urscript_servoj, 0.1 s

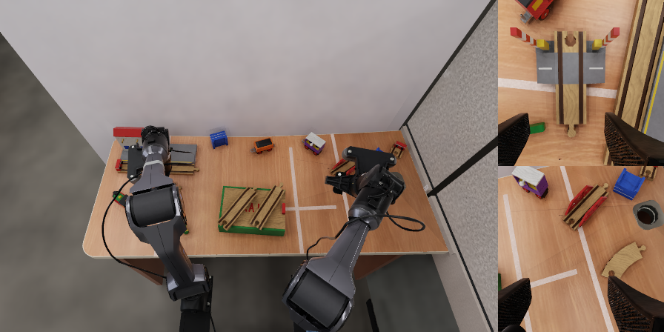R joints -37 64 -53 13 59 -27, 226 -273 199, 44 -11 -89, -23 -97 0, 67. L joints 15 101 -69 10 61 -88, 317 272 83, -1 16 -99, 99 14 1, 65. Camera -130 13 921, 50 -1 -86, -2 -100 0
servoj([-0.6543, 1.1117, -0.9237, 0.2217, 1.0339, -0.4687]) # right
rq_move(84) # right
servoj([0.2677, 1.7702, -1.2018, 0.1661, 1.0682, -1.5406]) # left
rq_move(89) # left

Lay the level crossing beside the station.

rq_move(88) # right
servoj([0.2646, 1.7800, -1.1884, 0.1785, 1.0471, -1.5585]) # left
rq_move(86) # left
